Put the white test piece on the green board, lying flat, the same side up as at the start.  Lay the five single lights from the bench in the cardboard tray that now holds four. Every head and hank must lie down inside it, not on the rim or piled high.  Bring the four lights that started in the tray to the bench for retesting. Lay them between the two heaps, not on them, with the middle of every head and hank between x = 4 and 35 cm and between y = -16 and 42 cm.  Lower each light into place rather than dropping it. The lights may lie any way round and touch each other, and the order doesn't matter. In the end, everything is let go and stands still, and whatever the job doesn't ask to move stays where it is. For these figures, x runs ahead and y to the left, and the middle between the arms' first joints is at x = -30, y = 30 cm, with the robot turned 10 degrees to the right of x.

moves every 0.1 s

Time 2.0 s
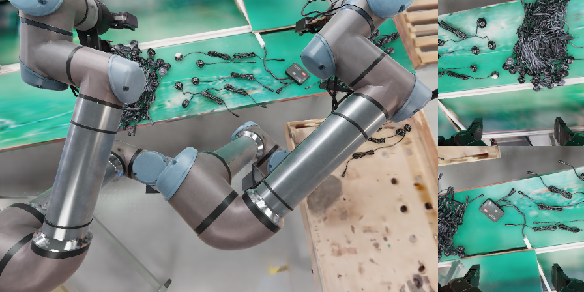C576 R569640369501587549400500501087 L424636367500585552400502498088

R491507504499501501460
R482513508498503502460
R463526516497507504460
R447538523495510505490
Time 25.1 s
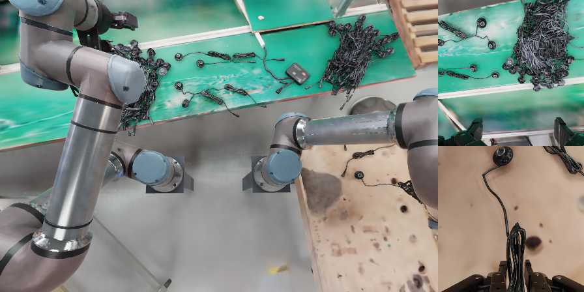C576 R714755259501600500548499588024 L424636367500585552400502498088

R526556484
R518548489
R511534493
R507522495
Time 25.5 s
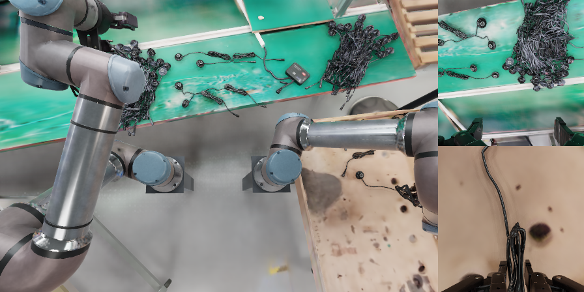C576 R719766256501600500548499588024 L424636367500585552400502498088

R503512497
R502506498
R501503498
R501502499
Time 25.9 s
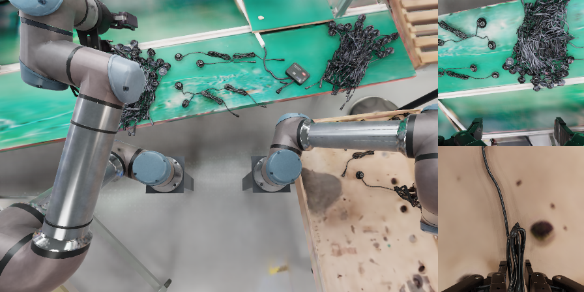C576 R720769256501600500548499588024 L424636367500585552400502498088

hold
hold
hold
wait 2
R499499500500500500522
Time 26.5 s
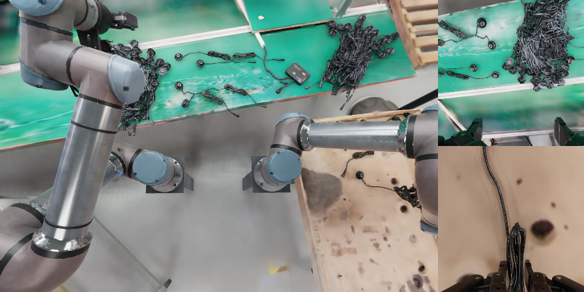C576 R720769256501600500548499588024 L424636367500585552400502498088

R499499500500500500522
R499488500500500500522
R499477500500500500522
R498458505500497500520
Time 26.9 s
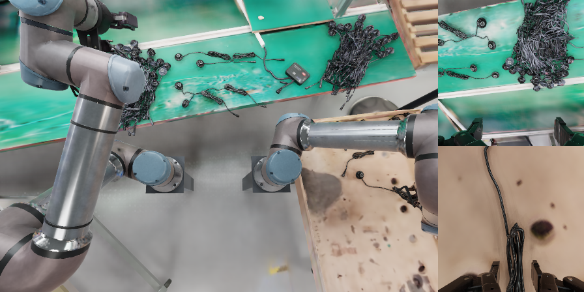C576 R720768256500600500548499588042 L424636367500585552400502498088

R496443510500494500500
R489446530500487500500
R482454550500482500500
R474469570500475500500
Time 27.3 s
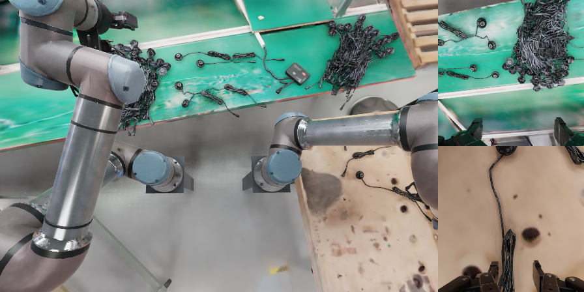C576 R718756259500600500543499591046 L424636367500585552400502498088

R468481585500470500500
R464489594500465500500
R462493598499462500500
R462496601499460500500
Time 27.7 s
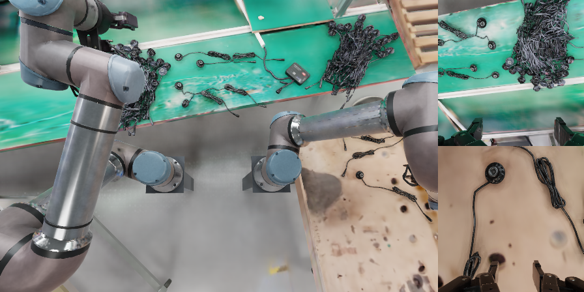C576 R709751283500600500514500599046 L424636367500585552400502498088

R461497602499459500500
R461497602500458500500
R461497602500458500500
R461498602500459500500
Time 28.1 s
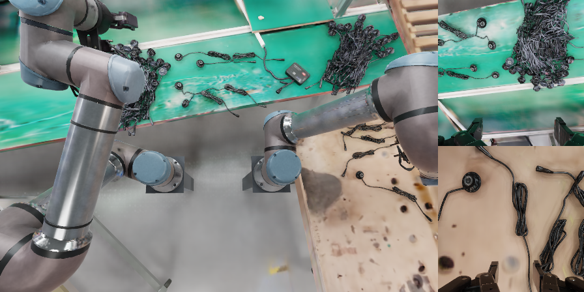C576 R700751307500600500480500598046 L424636367500585552400502498088

R461498603500460500500
R462498600500464500500
R463498597500468500500
R468498582500475500500
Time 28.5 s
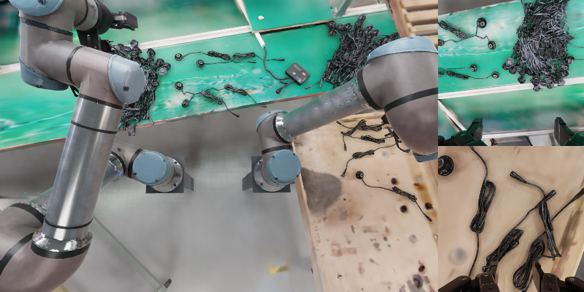C576 R692751328500600500454500589046 L424636367500585552400502498088

R473498568500480500500
R482498546500487500500
R488499529500492500500
R493500516500496500500
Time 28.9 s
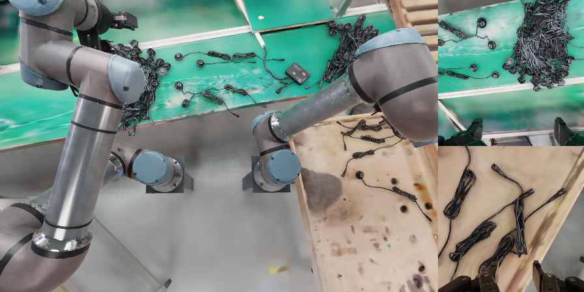C576 R686750343500600500441500580046 L424636367500585552400502498088

R496500508
R498500504
R499500502
hold
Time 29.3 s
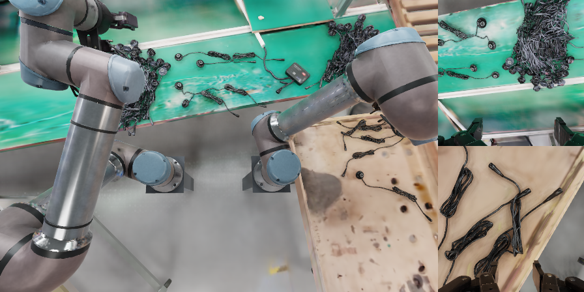C576 R685750345500600500439500579046 L424636367500585552400502498088

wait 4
R493509494
R485517489
R472533480
R461546473
